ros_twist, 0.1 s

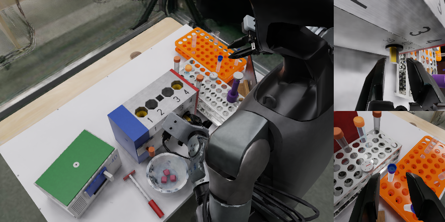R 267 -222 139, 60 57 -55, 69 -73 0, 33. L 194 21 88, 69 -48 -54, 2 -74 68, 27. Camera -75 345 773, 41 -36 -84, -66 -75 0

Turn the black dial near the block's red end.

right_twist: {linear: {x: 0.000, y: 0.000, z: 0.000}, angular: {x: 0.00, y: 0.00, z: 0.00}}
right_gripper: {position: 0.034}
left_twist: {linear: {x: 0.012, y: -0.014, z: -0.012}, angular: {x: 0.04, y: 0.03, z: 0.00}}
left_gripper: {position: 0.026}
